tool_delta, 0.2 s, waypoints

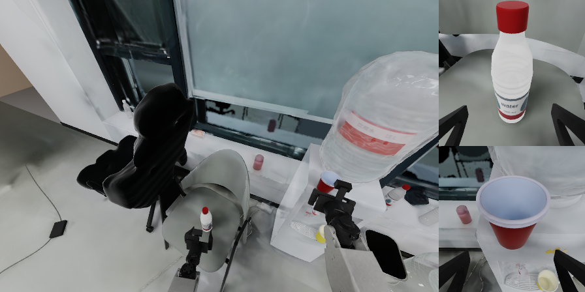R 426 595 349, 37 42 83, 91 -1 -41, 88. L -91 905 326, 17 35 92, 98 0 -18, 89. Base. Camera 1477, 0 69 73, 100 0 0

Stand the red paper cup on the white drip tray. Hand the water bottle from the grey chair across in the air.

R508500530501502500502 L504502543500501500500 B500500500
